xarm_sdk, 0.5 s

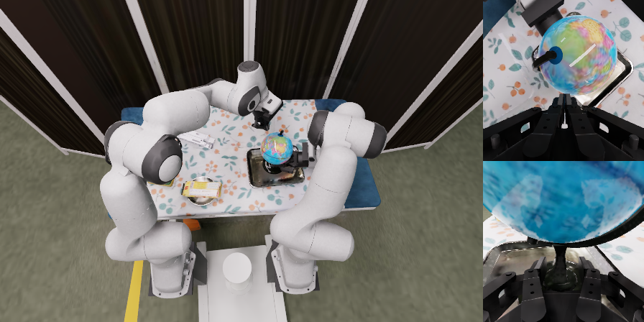R 425 -206 40, 12 96 -24, 99 -12 2, 41. L 482 -152 242, -7 -24 -97, -76 64 -10, 2. Camera -188 -35 1235, 46 -1 -89, -3 -100 -1
right.set_servo_cartesian([425.2, -206.1, 39.6, 176.4, -76.0, 86.6])
right.set_gripper_position(409)
left.set_servo_cartesian([482.1, -152.3, 242.3, -174.1, -13.2, -131.2])
left.set_gripper_position(16)

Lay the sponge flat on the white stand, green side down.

right.set_servo_cartesian([419.2, -206.4, 43.2, 181.2, -76.4, 82.9])
right.set_gripper_position(598)
left.set_servo_cartesian([452.3, -11.5, 245.4, -176.2, -10.3, -123.0])
left.set_gripper_position(554)
